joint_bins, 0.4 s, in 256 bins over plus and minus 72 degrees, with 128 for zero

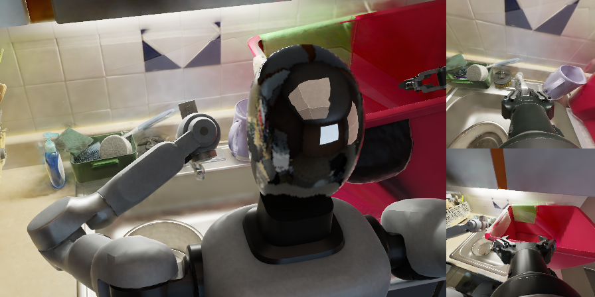R joints -19 -81 -4 122 123 -33 -47, 301 -357 638, 79 19 -58, 24 -97 1, 102. L joints 9 -61 32 -99 -110 22 -77, 645 44 270, 74 -7 -67, 4 -99 15, 24. Camera -513 212 1222, 75 -16 -64, -21 -98 0

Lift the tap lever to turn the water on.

128 128 128 128 128 128 128 255 116 124 125 143 100 138 122 42
